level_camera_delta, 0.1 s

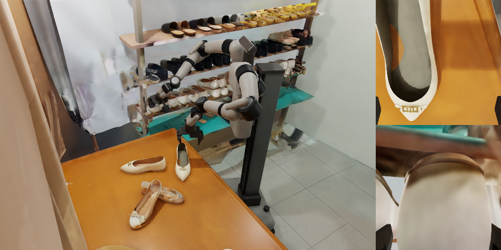R -217 932 1604, -37 82 44, -76 0 -65, 72. L 10 917 1165, -1 100 -1, 100 1 9, 89. Camera 1191, 0 56 83, 100 0 0

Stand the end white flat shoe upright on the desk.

R498501494499500500459 L500500500500500500499
